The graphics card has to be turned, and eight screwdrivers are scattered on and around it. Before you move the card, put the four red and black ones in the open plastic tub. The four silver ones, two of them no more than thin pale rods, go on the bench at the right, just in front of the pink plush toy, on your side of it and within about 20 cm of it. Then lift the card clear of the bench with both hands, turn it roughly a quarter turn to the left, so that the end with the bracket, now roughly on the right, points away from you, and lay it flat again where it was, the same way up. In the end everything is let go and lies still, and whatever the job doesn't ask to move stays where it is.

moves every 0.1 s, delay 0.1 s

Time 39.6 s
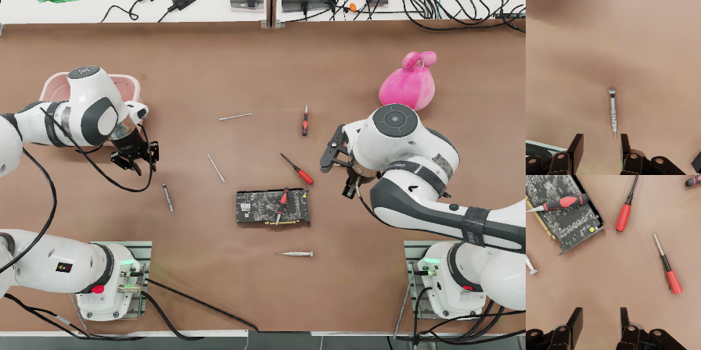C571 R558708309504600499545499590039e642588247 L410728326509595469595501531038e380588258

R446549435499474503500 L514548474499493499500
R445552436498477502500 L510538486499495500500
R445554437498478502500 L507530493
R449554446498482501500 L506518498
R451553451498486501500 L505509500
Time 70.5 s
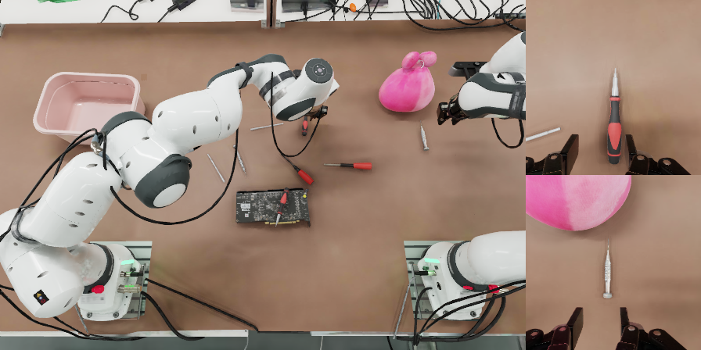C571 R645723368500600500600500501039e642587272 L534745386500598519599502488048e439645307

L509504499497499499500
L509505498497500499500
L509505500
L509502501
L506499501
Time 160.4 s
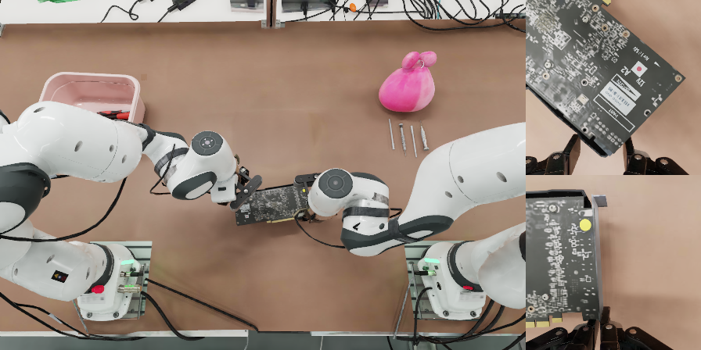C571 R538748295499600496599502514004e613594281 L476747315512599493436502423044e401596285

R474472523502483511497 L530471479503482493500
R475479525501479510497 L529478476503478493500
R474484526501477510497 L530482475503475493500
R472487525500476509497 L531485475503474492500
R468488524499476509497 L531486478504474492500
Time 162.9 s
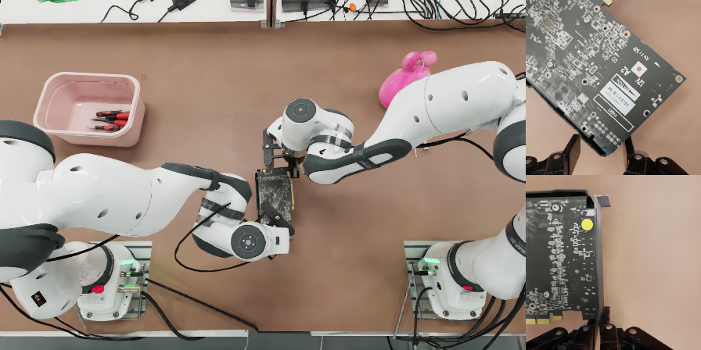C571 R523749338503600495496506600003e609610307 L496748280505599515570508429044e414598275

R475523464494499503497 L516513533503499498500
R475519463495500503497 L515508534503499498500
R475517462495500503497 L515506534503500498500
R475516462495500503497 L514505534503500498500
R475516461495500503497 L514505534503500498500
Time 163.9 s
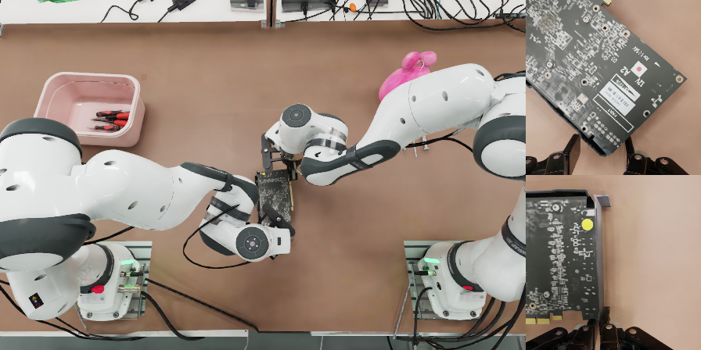C571 R523757339504600494494506600003e606614311 L497756281504599515571508430044e421603278

R475513459495501503497 L514502535503501498500
R475513458494502503497 L514501535503501498500
R475513457494502503497 L514500535503500498500
R475513457494502503497 L514500535503500498500
R475513457494502503497 L514500535503500498500
R475513457494502503497 L514500535503500498500
R475513457494502503497 L514500535503500498500
R475513457494502503497 L514500535503500498500
R475513457494502503497 L514500535503500498500
R475513457494502503497 L514500535503500498500
R475513457494502503497 L514500535503500498500
R475513457494502503497 L514500535503500498500
R478513464494502503497 L511500527503500498500
R482513472494502503497 L508500520503500498500
R484513478494502503497 L505499513503500498500
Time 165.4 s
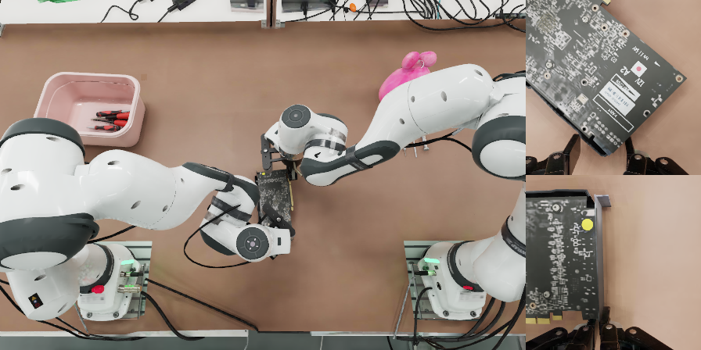C571 R522757339504600495493505600004e605615311 L497757281504599516571508430044e421603278

R487513485494502503497 L502499507502500498500
R489513487494502503533 L501499504
R490512489494502503532 L499499502
R496511489494502503532 L496499498
R501510488494501503521 L491498495
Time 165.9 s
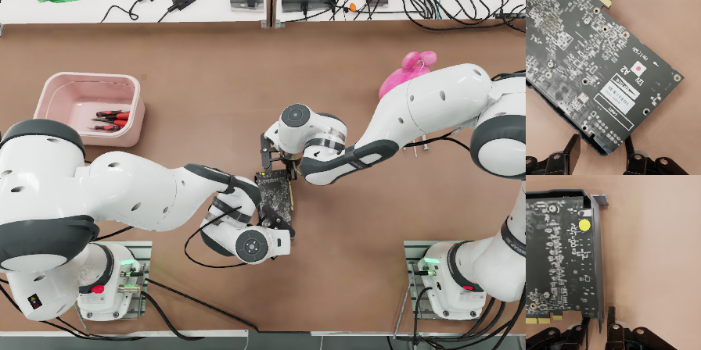C571 R522758340503600494494506600021e606615311 L497757281505598517572509431044e421603277

R509500489495501503509 L485489489
R516490490495501503500 L479480484
R521471492495501502540 L475460481501501500540
R525452494496500502540 L473444479501501500540
R526443495498500500540 L471437484501502501540
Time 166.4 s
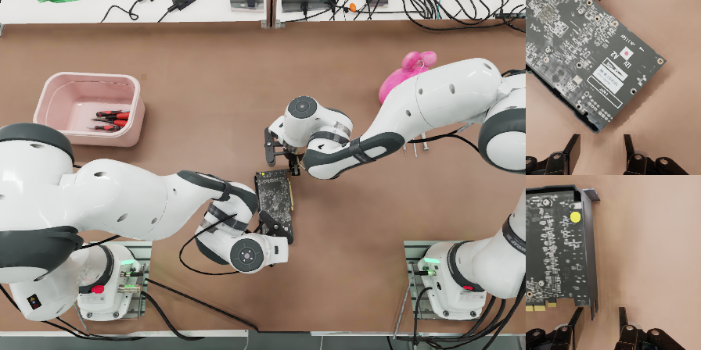C571 R524754342500600491495509599042e610613312 L496752274506598516572507431051e417600273

R527441493499499499536 L470437492503502501527
R524454489499500498524 L471452500503502501514
R520469486498500498512 L475466503503502501500
R515486484 L480484505502502502500
R511498484497500499500 L484496505500502503500
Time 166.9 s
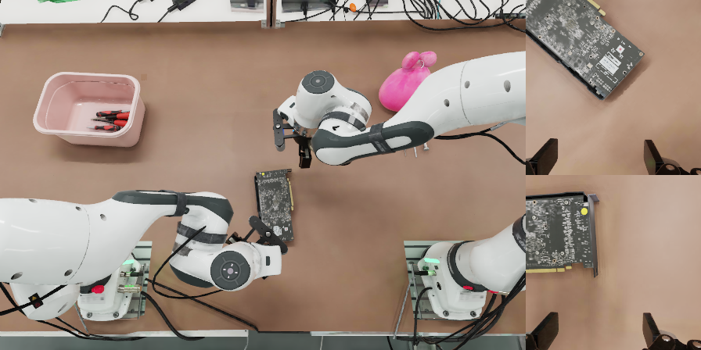C571 R530734346500600493495507600084e618603303 L491731268508598518572507431084e398591259

R508504484496500500500 L488503505499502503500
R506505484496500500500 L490505504499502503500
R505504485496500500500 L491505504499502503500
R504503486497500500500 L492504504499502503500
R504502488 L494503504
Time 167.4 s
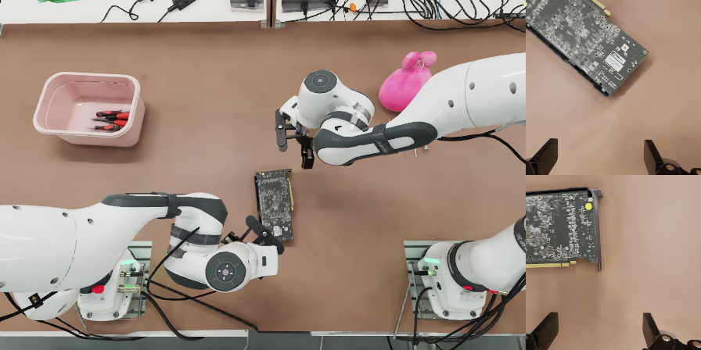C571 R531734344501600491494509599084e618602302 L489731268507598519571508430084e395590257

R503501492 L496502503
R502499497 L498501502
R501498500
R500498501
hold
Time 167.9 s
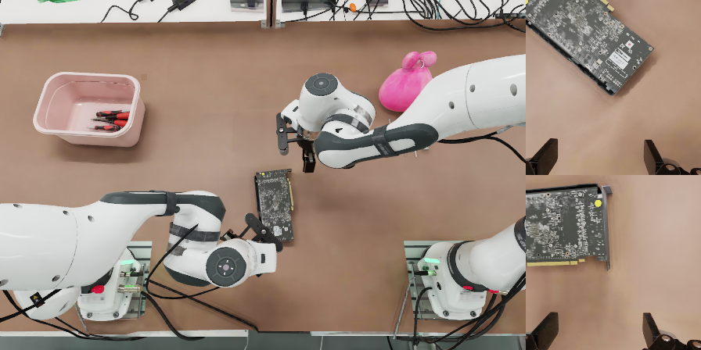C571 R532735342501599489494511599084e619601301 L488731270506598518570509429084e395590257

hold
hold
hold
hold
hold
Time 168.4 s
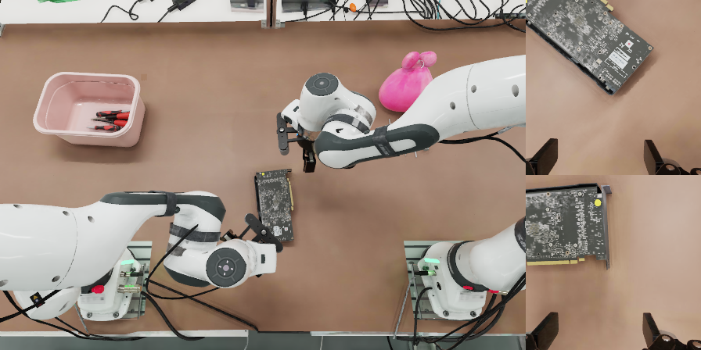C571 R532734342501599490494510599084e619601301 L488731269506598518570509429084e395590257

hold
hold
hold
hold
hold
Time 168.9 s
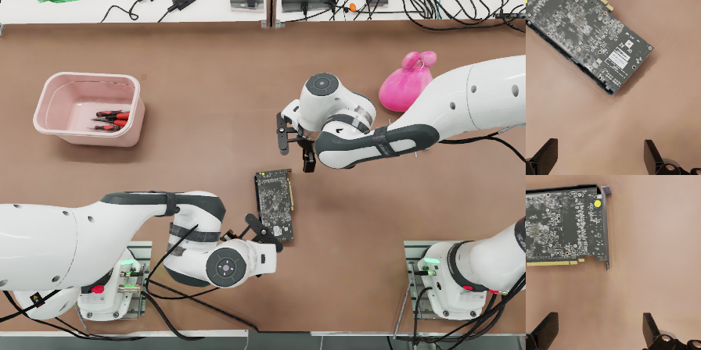C571 R532734342501599490494510599084e619601301 L488731269506598518570509429084e395590257

hold
hold
hold
hold
hold
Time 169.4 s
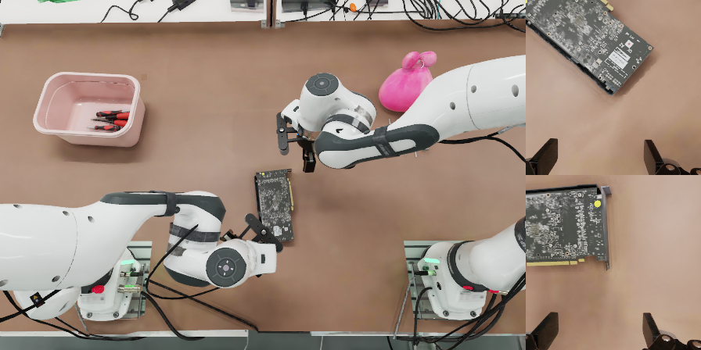C571 R532734342501599490494510599084e619601301 L488731269506598518570509429084e395590257

done
